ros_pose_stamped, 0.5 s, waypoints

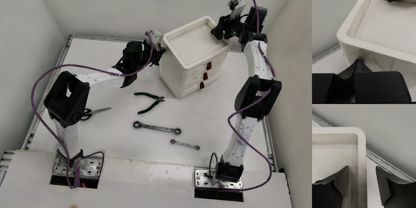R 631 -266 269, 77 56 -31, 59 -81 0, 54. L 494 -21 248, 78 -62 -6, -62 -78 0, 0. Camera -123 -25 896, 46 2 -89, 8 -100 2
right_pose: {position: {x: 0.6308, y: -0.2662, z: 0.2693}, orientation: {x: -0.769, y: -0.253, z: -0.557, w: 0.182}}
right_gripper: {position: 0.0537}
left_pose: {position: {x: 0.4939, y: -0.0213, z: 0.2482}, orientation: {x: 0.687, y: -0.239, z: 0.649, w: 0.225}}
left_gripper: {position: 0.0000}

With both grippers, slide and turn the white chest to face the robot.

right_pose: {position: {x: 0.6317, y: -0.2667, z: 0.2707}, orientation: {x: -0.768, y: -0.254, z: -0.559, w: 0.183}}
right_gripper: {position: 0.0535}
left_pose: {position: {x: 0.4939, y: -0.0213, z: 0.2481}, orientation: {x: 0.687, y: -0.239, z: 0.649, w: 0.225}}
